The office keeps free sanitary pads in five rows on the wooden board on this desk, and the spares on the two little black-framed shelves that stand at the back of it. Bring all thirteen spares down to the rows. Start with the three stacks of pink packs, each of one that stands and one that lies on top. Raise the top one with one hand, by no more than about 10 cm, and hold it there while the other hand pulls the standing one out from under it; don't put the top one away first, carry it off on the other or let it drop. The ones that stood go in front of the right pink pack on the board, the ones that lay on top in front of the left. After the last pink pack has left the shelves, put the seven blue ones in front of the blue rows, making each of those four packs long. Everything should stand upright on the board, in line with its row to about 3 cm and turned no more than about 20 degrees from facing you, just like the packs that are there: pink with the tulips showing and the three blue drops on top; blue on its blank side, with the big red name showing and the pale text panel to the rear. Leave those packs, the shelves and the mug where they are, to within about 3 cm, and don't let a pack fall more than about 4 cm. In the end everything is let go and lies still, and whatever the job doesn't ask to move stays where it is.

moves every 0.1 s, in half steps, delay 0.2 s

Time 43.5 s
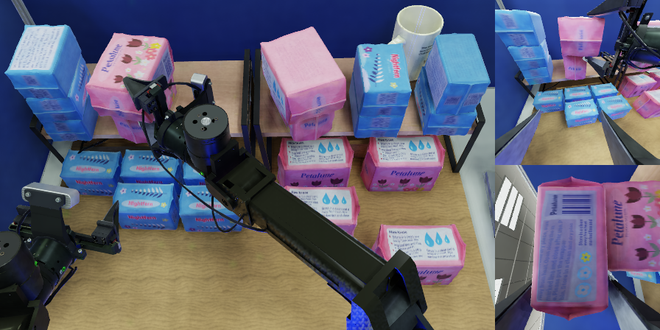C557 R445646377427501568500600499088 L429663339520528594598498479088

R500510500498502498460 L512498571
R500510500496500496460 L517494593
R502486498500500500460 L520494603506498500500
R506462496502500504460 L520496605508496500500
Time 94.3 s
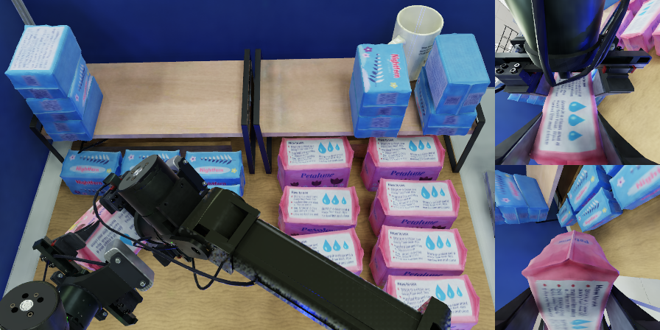C557 R446665331440569540556572459071 L444658319521530593555575463080

R496492502 L500510498
R496492502 L500510498
R496494502 L500508498
R498496502 L492500470
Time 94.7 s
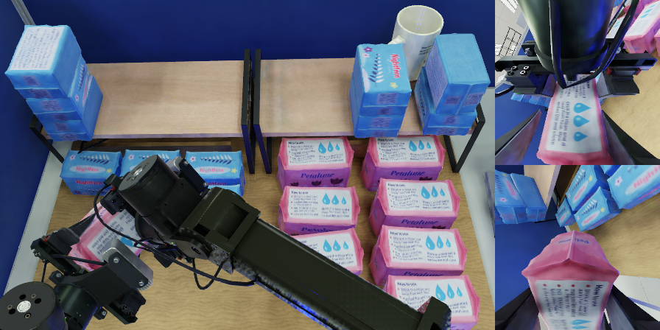C557 R446665331440570539556572458071 L444657320521529593555575464088

L487488445
L482480431
L480480429
R522504501506484492490 L483492445494498500500
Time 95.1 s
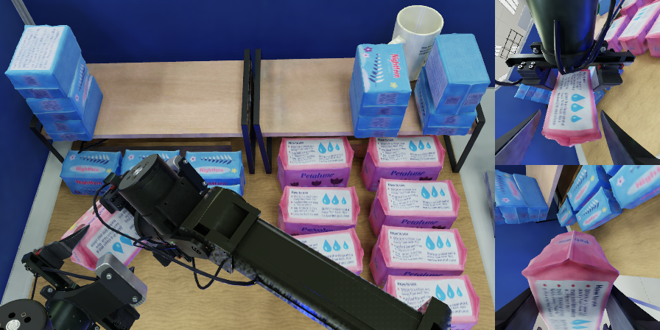C557 R446664331439569540555572459071 L443656314522529593555575463088

R546508501509468481490 L484496463494496500500
R578508490518446469490 L489502483496496500500
R599508474524430459490 L492502494
R611518448527414452490 L493496520498488492500
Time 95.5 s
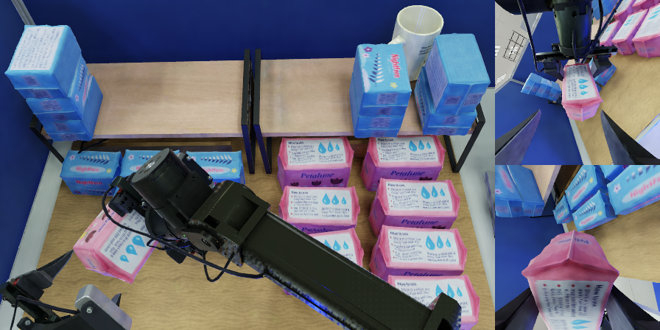C557 R449666331439571535562570465071 L441653303523530593554575462088

R616530427527402448490 L492488541497482484500
R619534415527398446490 L490474573500474470500
R619536413525396446490 L485462593504470460500
R621534413523394449490 L472458614507470454500
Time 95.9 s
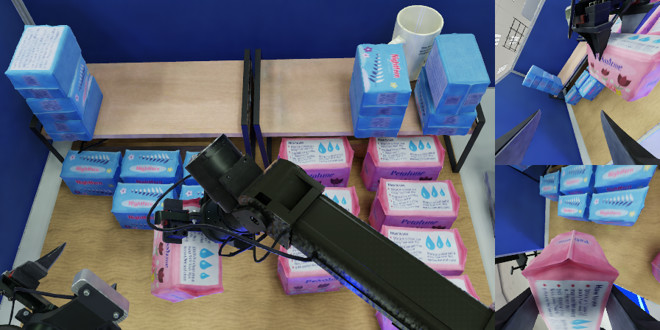C557 R471668323449585517586547520071 L438652308513532594562571467088

R625536415519394451490 L463454624509472449500
R626536427517396449490 L455456627513478447500
R624536435517398447490 L451458625515482447500
R613540451515408449490 L445460623517486447500
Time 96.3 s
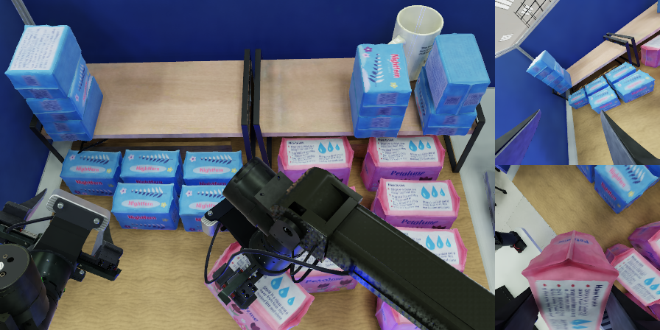C557 R492673307471596503563517576072 L430647331500530596584552484088

R600542462513416451490 L439460622519490449500
R565550480508446465490 L437464616519492451500
R539558490503470478490 L438466612519494451500
R518572501499488490490 L449468591518498459500
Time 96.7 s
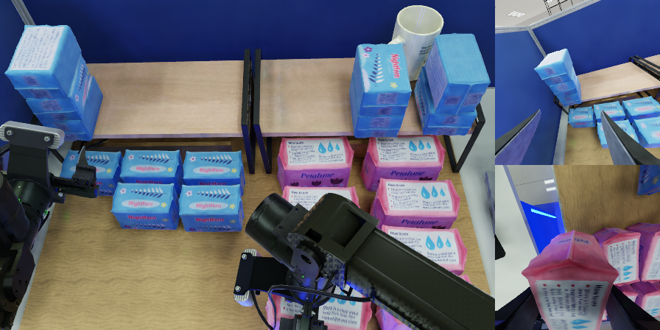C557 R511681298497600505515496599072 L416643355496523597597524498088

R510578503498494494490 L458472571516500467500
R506568508 L480478537513502481500
R507560510498500494490 L497486512508502492500
R509542510498500494490 L506486502504504498500
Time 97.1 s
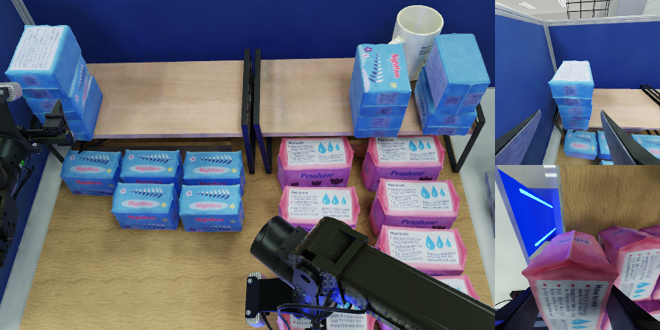C557 R513694298500600506506494600072 L406641371497516599600500503088

R513528509496500494490 L506490502
R513516513496498494490 L504492500
R515512517496498492490 L504496500
R513508511496500492490 L504496500
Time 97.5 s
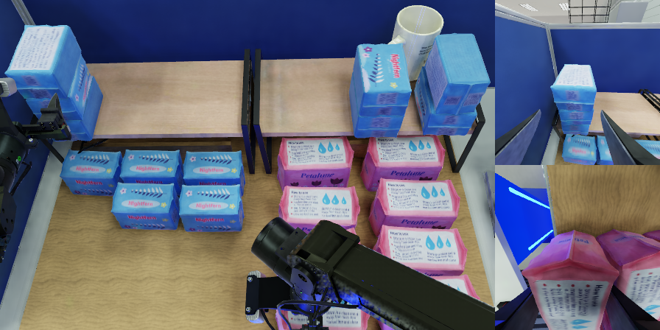C557 R513700302500600507506493600072 L405639372497514599600498503088

R512508505496500494490
R514506497496500492518
R512506493496500492518
R512506491496500492514
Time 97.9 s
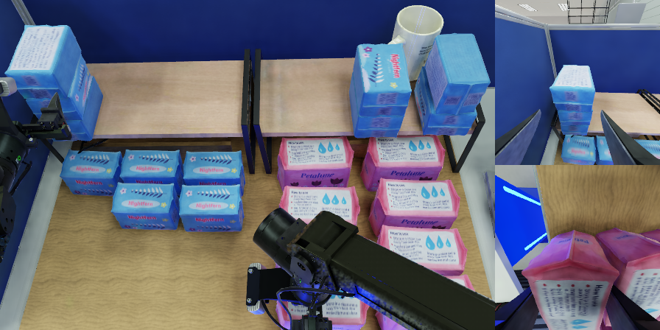C557 R513701305500600507506493600073 L406639372498514599600498502088

R514508491494500492500
R514508491494500492500
R513508489494500492500
R512506491496500494500
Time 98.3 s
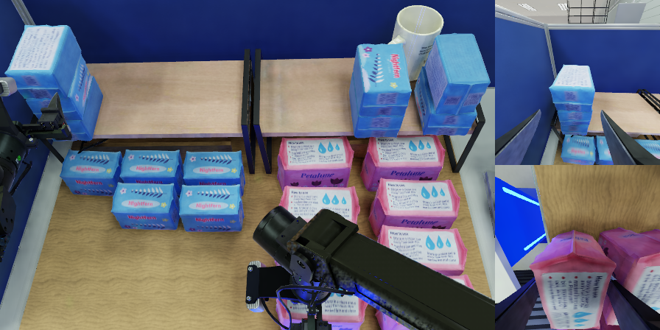C557 R513701306500600507506493600087 L406639372498514599600498502088

R508504496
R506504496
R504502496
hold
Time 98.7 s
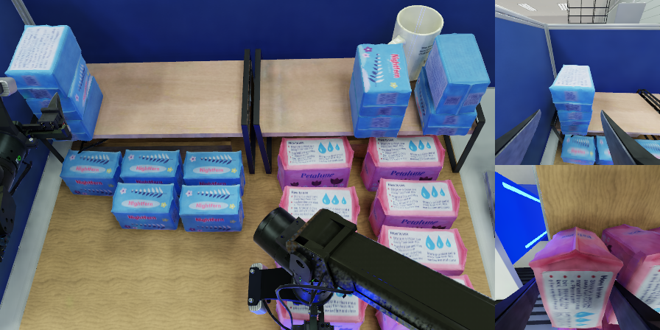C557 R514701305502600505506495600087 L406639372498514599600498502088

hold
hold
R500494500 L501504518504504502500
R500488500 L502508534508508504500
R498478500 L501510548506506502500
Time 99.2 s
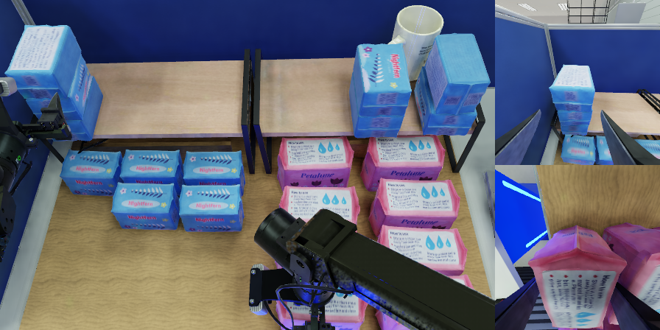C557 R515702305503600504506495600087 L406639373499514599600498501088

R498472500 L501504552
R498468498 L501498548
R498466498 L500502542
R498466498 L498504532
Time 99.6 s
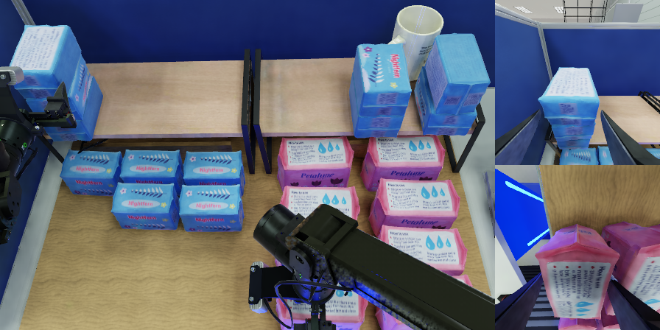C557 R515698305504600504506496600087 L406641381502512599600498498088

R498466498 L497502526
R498466498 L497500518
R498466498 L497502512
R498470496 L496502506502498502460
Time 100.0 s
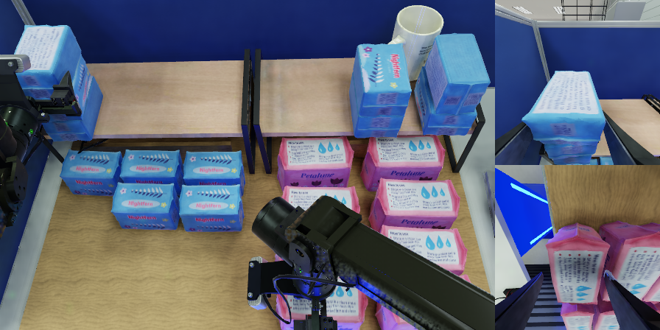C557 R515693305504600504505496600087 L407641387503511599600498498088

R498476496 L496500504502498502460
R488460505499518510500 L498500504502498502460
R477440511497534518500 L496500504502498502460
R457440524490564531500 L496480496502498502460
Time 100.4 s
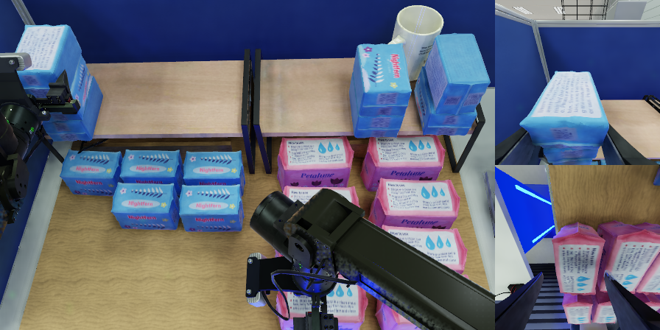C557 R514688304503600504507496600087 L407641388502511599600498498073

R446450531482586537500 L497460488500500502460
R436452540474600544500 L498460470500500502460
R431446546473604546500 L497466452
R427444552469606548500 L503486440502500504490
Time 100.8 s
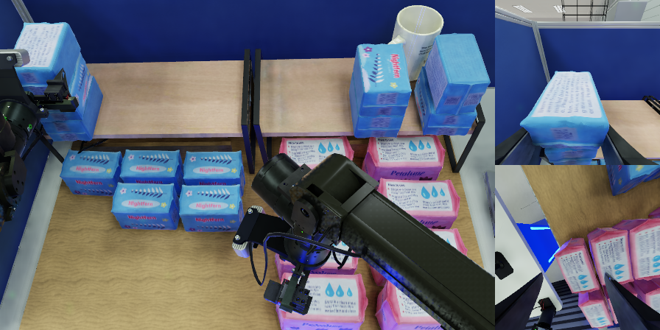C557 R506677312485599501547506588087 L406638387502512599600499498072

R425442556469606548500 L508500433500500508490
R425438560465604548500 L536506434504500530490
R426434564465602548500 L560506434509498550490
R437444556468586542500 L586524435511496580490
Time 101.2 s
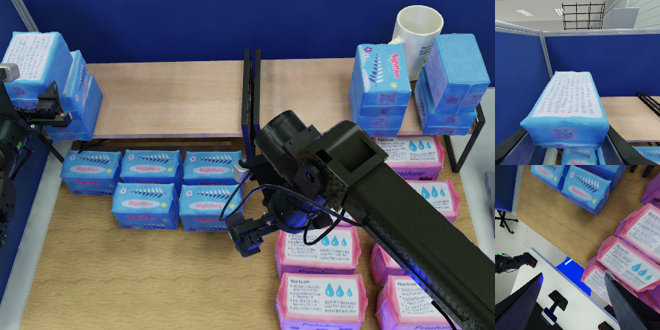C557 R495668322463593503583532545087 L407636377501511599600500498072

R451452547472570536500 L592540433510492604490
R470470528483540523500 L587566441505492618490
R485484513495516512500 L579580449499492620490
R492490504500504506500 L577584449497496622490
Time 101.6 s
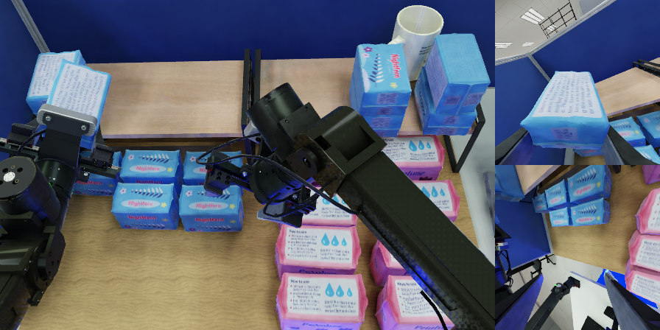C557 R485659333446583512582555488087 L424642364498508600590544498072

R494490504 L579578445497498622490
R494490504 L587564437499502618490
R494490502 L594548430499506616490
R494492502 L598528428502508606490
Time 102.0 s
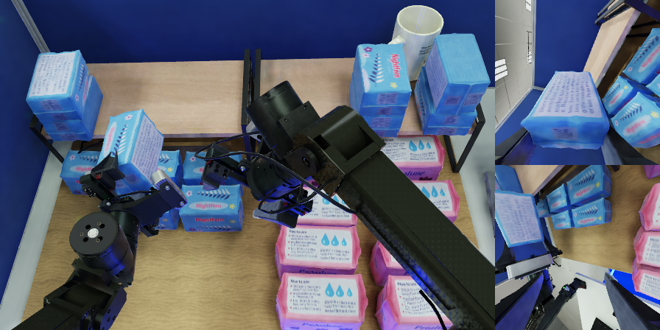C557 R484658334444582513579557480087 L446662351494508599524597494072

R496494502 L600520428502510600490
R498496500 L581512439501508580490
L561512450500504564490
L529506474500500536490
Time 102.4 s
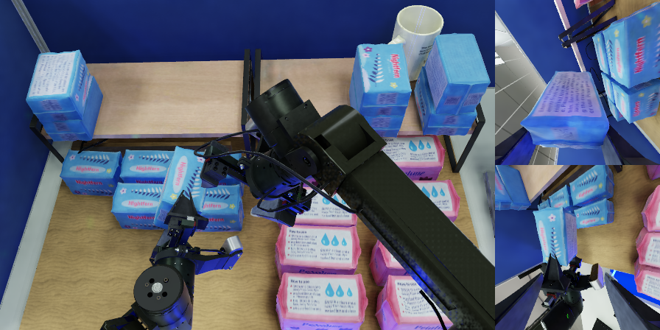C557 R484657334443581514579559481087 L465669339499506600464593494072

L506500492501498516490
L496496500
hold
hold
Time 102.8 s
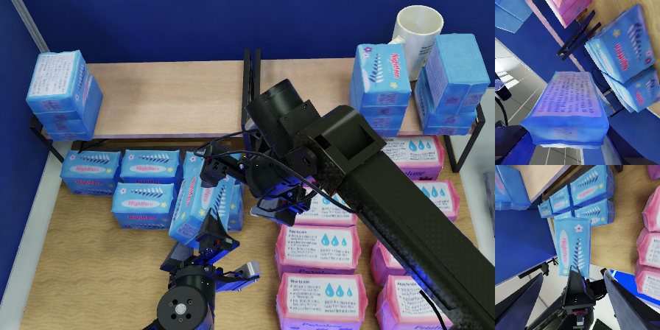C557 R483657335443581514578559481087 L473671333500506600439579495072

hold
hold
R488512509
R475524515502496502500
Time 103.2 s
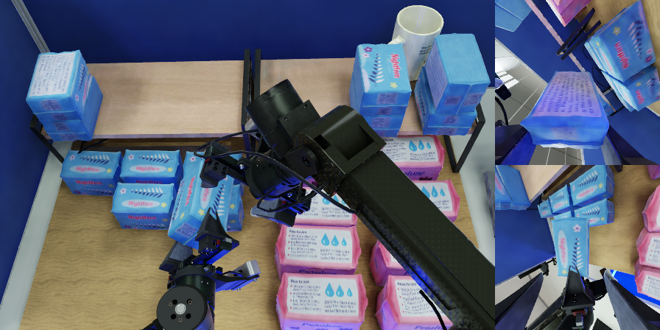C557 R483658335443581514578559481087 L473671333499506600439579495072

R467538518
R467542514
R469540512
R471538512
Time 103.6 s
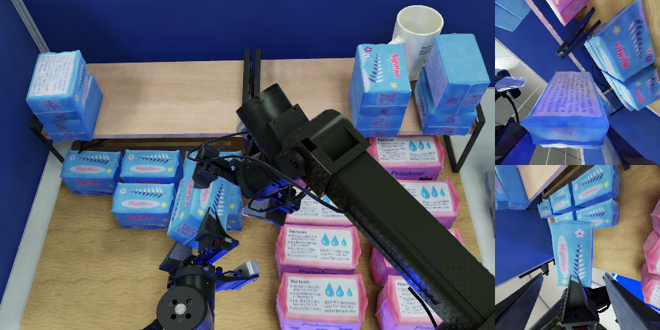C557 R479662337442580514578560482087 L473670333499506600439579495072

R479534511
R484528509
R490520509
R492516506
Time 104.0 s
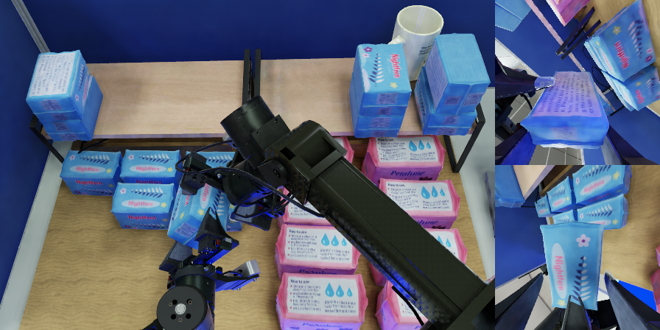C557 R474668338441580513578560483087 L473670333499506600439579495072

R498512506500502498460
R500510504500502498460
R500510504500502498460
R502508504500500496460
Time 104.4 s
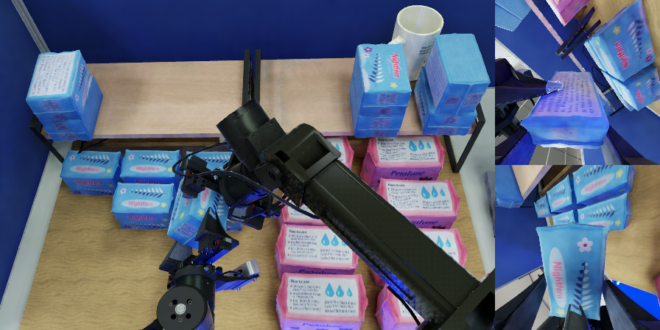C557 R473669338441580513578560483074 L473670333499506600439579495072

R502508504500500496460
R504508502500502496460
R504508502500502498460
R504508502 L502500500502502498518
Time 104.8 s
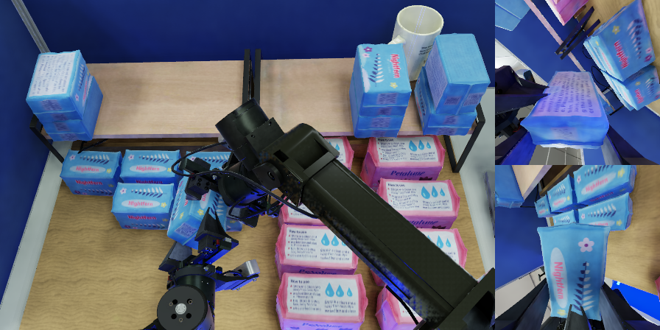C557 R472669338441579513578561483057 L472671333498506600439579494072

R504506502 L502498500502502498518
R504504502 L502496500502502498514
hold
R498496500
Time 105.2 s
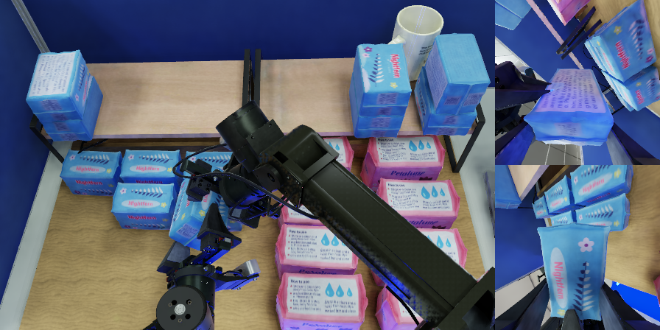C557 R473670338442580514578560482057 L473670333499505600440580495088

R498496500
hold
L500500470
L501500440
R474506501518480497490 L500498424
R450516505534462494490 L500498424
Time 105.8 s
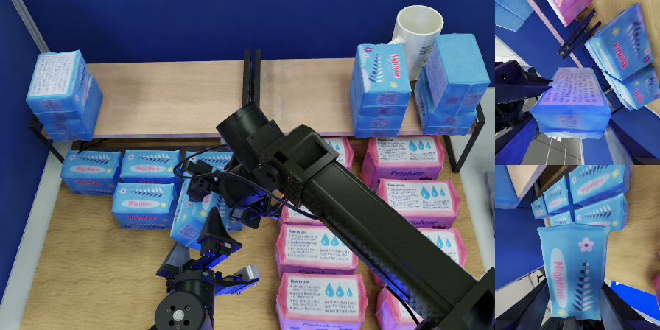C557 R473671338442581514579559482057 L473670331500505600440580496089

R428526500553436489490 L495502454
R420526499567420486490 L491506484496494504500
R434528502570416490490 L492506498498496504500
R450530503562418494490 L496506500
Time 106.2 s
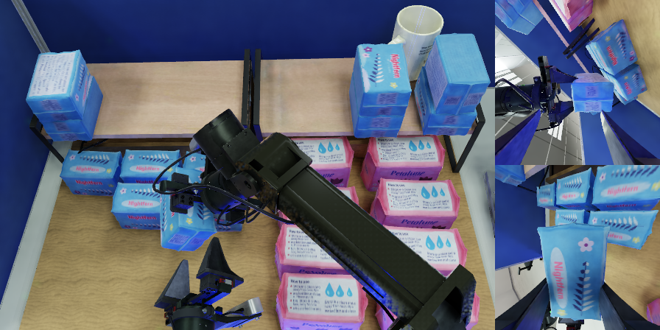C557 R463675339443580516582555518057 L474669318501504600440580497089

R488534497550414497490 L498506500
R517538485542410496490 L498508500
R543542482539414474490 L496506500
R557538481544418455490 L498504500
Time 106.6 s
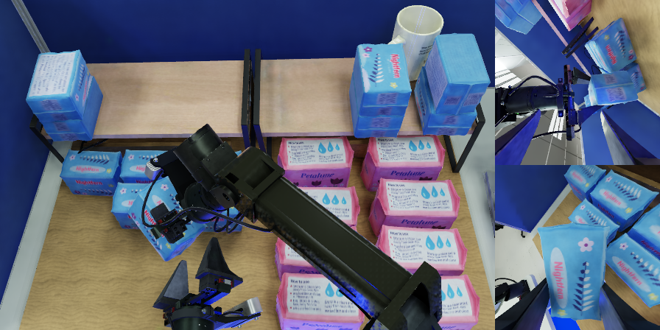C557 R457684337440579511559535573057 L473669318500505600440580496089

R565542476541432440490
R571546478536444432490
R557540483527460446490 L474488505501496480500
R541534488516474461490 L450476509502492462500
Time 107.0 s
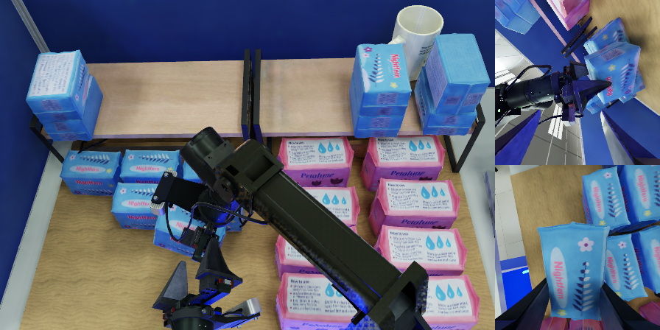C557 R467691335460591508523501597057 L473669318499505600439579496089

R518526497509488483490 L423462524508490433500
R506524500504494496490 L408458537511488417500
R498524500 L409462551513490407500
R494514502 L419472563513492405500
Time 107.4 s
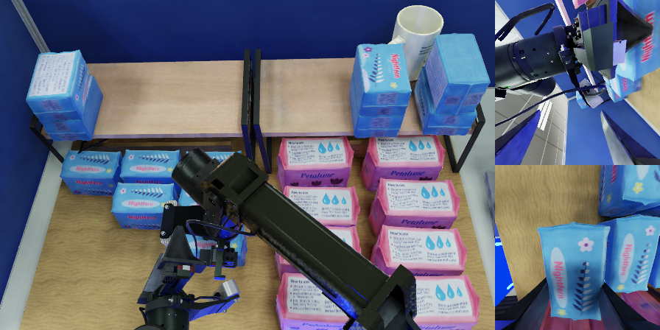C557 R474699333480597512506489599057 L463665320494503600459591495089

R494506500 L430482574511496407500
R496506500 L436484580511498405500
R498506498500500500517 L437488586508502403500
R498506498500500500517 L433488592508502399500
